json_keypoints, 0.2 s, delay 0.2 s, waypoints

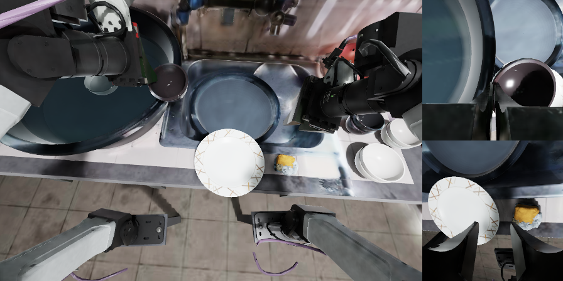R 245 -220 377, 43 13 -89, -22 -94 -25, 41. L 330 127 454, 69 -33 -64, -26 -94 21, 2. Camera 42 4 752, 39 -2 -92, -2 -100 2
{"right": {"points": [192.8, -235.6, 483.9, 251.7, -190.6, 384.7, 237.9, -248.4, 369.3]}, "left": {"points": [246.7, 166.6, 531.2, 326.8, 116.2, 456.6, 332.5, 136.9, 452.0]}}

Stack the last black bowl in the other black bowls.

{"right": {"points": [209.2, -204.9, 498.8, 276.5, -165.7, 402.4, 261.6, -223.7, 388.1]}, "left": {"points": [259.2, 137.8, 506.0, 335.0, 85.6, 428.3, 341.1, 104.3, 424.2]}}
